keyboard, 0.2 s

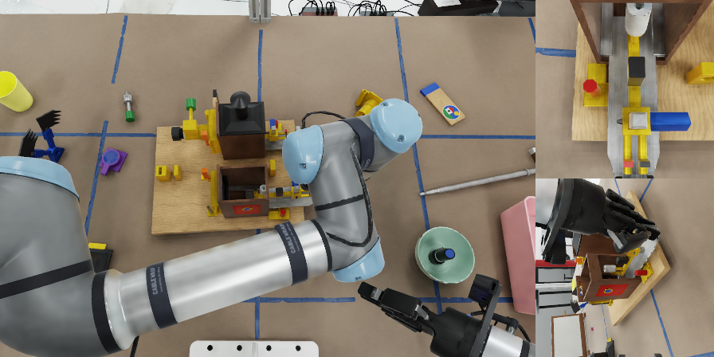R 177 621 22, -77 43 47, 36 90 -22, 27. L 125 734 237, -20 98 -1, -7 0 100, 23. Camera 796, 1 94 35, 100 -1 0

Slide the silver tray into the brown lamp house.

L> x23
